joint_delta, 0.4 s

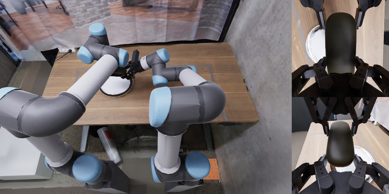R joints -178 -74 112 -142 -36 -73, 544 104 223, 11 81 -57, 99 -14 0, 60. L joints -200 -81 97 -105 -90 78, 556 190 238, -1 0 -100, -99 14 1, 64. Camera -134 -32 1042, 52 1 -86, -3 -100 -2

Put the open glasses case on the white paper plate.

R494522444682524493460 L483418632293537489460
